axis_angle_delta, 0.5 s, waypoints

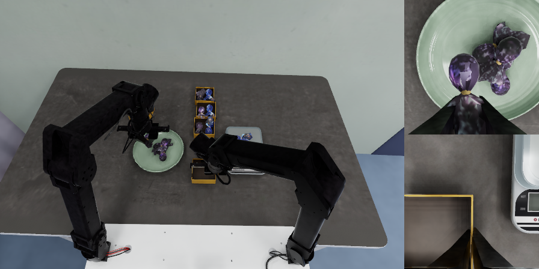R 262 -57 49, 27 -1 -96, -1 -100 0, 2. L 345 188 103, -1 0 -100, -1 -100 0, 20. Camera -105 -11 827, 55 0 -83, 1 -100 0

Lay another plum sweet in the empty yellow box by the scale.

right position: 0.1 -0.2 -2.1; rotation: -0.51 -0.52 -0.69 0.8; gripper: 0.0
left rotation: 0.56 0.83 -0.03 0.1; gripper: 0.2
